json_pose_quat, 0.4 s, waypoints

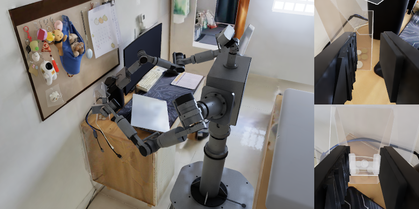R 657 -13 218, 66 36 -66, 49 -87 1, 25. L 622 104 179, 48 -75 -45, -84 -54 -1, 21. Camera -168 1226 1098, 31 -77 -56, -93 -37 0
{"right": {"position": [0.657, -0.013, 0.218], "rotation": [0.098, -0.881, -0.234, -0.399], "gripper": 0.025}, "left": {"position": [0.622, 0.104, 0.179], "rotation": [0.250, 0.746, -0.409, 0.462], "gripper": 0.021}}

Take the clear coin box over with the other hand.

{"right": {"position": [0.656, -0.011, 0.218], "rotation": [0.103, -0.882, -0.233, -0.397], "gripper": 0.011}, "left": {"position": [0.642, 0.059, 0.173], "rotation": [0.277, 0.720, -0.422, 0.476], "gripper": 0.019}}
